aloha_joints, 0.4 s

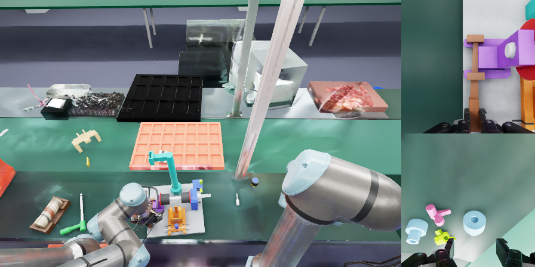R joints 65 -68 133 -190 -119 35, 489 -532 65, 25 -66 -71, 94 35 0, 61. L joints 48 -112 155 -135 -88 -231, 274 249 27, 6 0 -100, 14 -99 1, 14. Camera -59 10 974, 68 4 -73, 5 -100 0
[0.833, -1.953, 2.697, -2.355, -1.535, -4.023, 0.16, 1.136, -1.188, 2.322, -3.317, -2.085, 0.613, 0.69]

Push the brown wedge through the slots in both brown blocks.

[0.836, -1.950, 2.696, -2.357, -1.535, -4.021, 0.31, 1.136, -1.188, 2.322, -3.317, -2.085, 0.613, 0.69]
